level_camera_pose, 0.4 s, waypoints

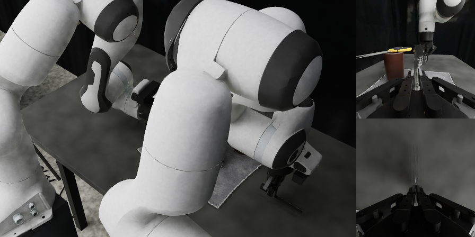R 257 894 686, -1 100 1, -64 0 -76, 2. L 31 846 888, 86 6 -50, -50 0 -86, 7. Camera 941, 0 68 74, 100 0 0
R564724421499600501436500424002 L508711472586506450450500414007

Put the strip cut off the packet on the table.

R565729422499600501436500424000 L508712472586506450450500414000
